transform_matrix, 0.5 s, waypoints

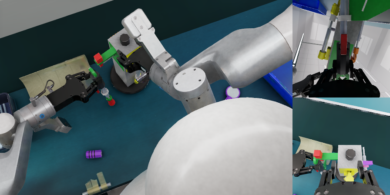R 399 -1 304, 76 23 -60, 29 -96 0, 45. L 407 108 184, 27 -94 -22, 92 32 -24, 24. Camera 86 84 1034, 25 -10 -96, -37 -93 0
right matrix: 0.576 0.291 0.764 0.399 0.178 -0.957 0.230 -0.001 0.798 0.003 -0.603 0.304; gripper: 0.045
left matrix: -0.297 0.916 0.270 0.407 0.132 0.320 -0.938 0.108 -0.946 -0.243 -0.216 0.184; gripper: 0.024

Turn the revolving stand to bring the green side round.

right matrix: 0.578 0.291 0.762 0.399 0.175 -0.957 0.232 0.000 0.797 -0.001 -0.604 0.305; gripper: 0.046
left matrix: -0.081 0.946 0.314 0.404 0.213 0.324 -0.922 0.102 -0.974 -0.008 -0.228 0.190; gripper: 0.000
